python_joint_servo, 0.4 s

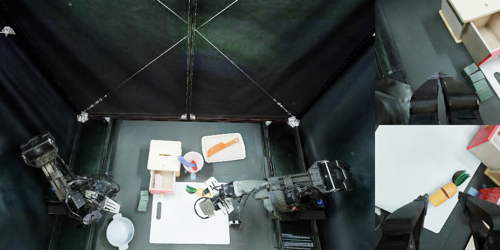R joints 5 -11 29 0 45 -31, -33 -88 158, -4 43 -90, 81 55 22, 41. L joints -56 -29 54 40 95 -131, 4 306 161, 70 -29 -66, -39 -92 0, 0. Camera -208 9 1232, 44 -1 -90, 2 -100 1
right.servo_j([0.082, -0.188, 0.507, 0.005, 0.787, -0.544])
right.gripper.move(0.041)
left.servo_j([-0.971, -0.503, 0.937, 0.694, 1.653, -2.289])
left.gripper.move(0.000)

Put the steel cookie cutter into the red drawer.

right.servo_j([0.232, -0.372, 0.728, -0.109, 0.724, -0.136])
right.gripper.move(0.040)
